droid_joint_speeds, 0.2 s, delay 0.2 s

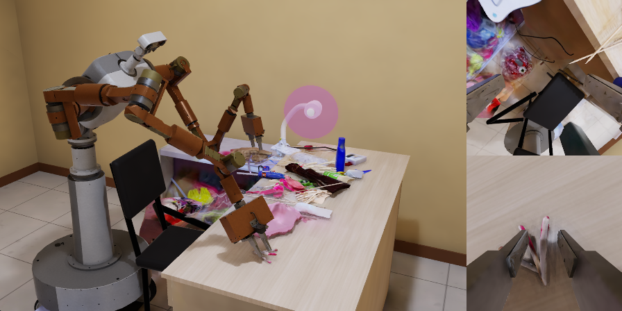R joints 56 57 -47 -70 70 45 104, 718 -414 35, 55 -16 -82, -47 -87 -14, 30. L joints 5 89 -99 -117 11 141 -40, 427 452 61, 23 0 -97, 63 -76 15, 84. Camera 1074 -1681 824, -32 88 -34, 94 34 0

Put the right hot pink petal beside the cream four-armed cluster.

[0.14, -0.01, -0.01, -0.10, 0.13, 0.09, -0.13, 0.65, 0.00, 0.00, 0.00, 0.00, 0.00, 0.00, 0.00, 0.00]
